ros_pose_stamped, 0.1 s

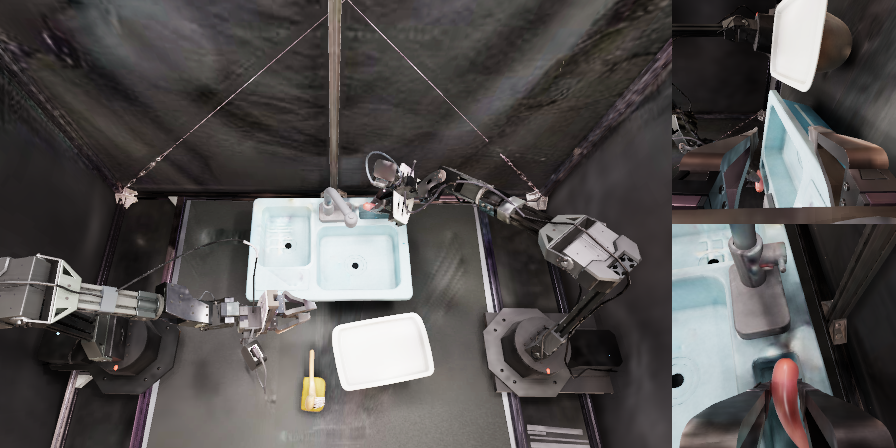R 331 -102 137, 11 64 -76, 98 -18 0, 18. L 58 51 155, 13 -94 -32, -17 30 -94, 47. Camera -174 3 1055, 44 -1 -90, 1 -100 1
right_pose: {position: {x: 0.3308, y: -0.1022, z: 0.1374}, orientation: {x: -0.720, y: -0.602, z: -0.264, w: 0.222}}
right_gripper: {position: 0.0180}
left_pose: {position: {x: 0.0576, y: 0.0513, z: 0.1553}, orientation: {x: -0.109, y: 0.805, z: -0.583, w: 0.003}}
left_gripper: {position: 0.0467}

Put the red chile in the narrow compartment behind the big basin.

right_pose: {position: {x: 0.3295, y: -0.1060, z: 0.1272}, orientation: {x: -0.721, y: -0.605, z: -0.259, w: 0.219}}
right_gripper: {position: 0.0118}
left_pose: {position: {x: 0.0356, y: 0.0471, z: 0.1321}, orientation: {x: -0.054, y: 0.802, z: -0.595, w: -0.003}}
left_gripper: {position: 0.0461}
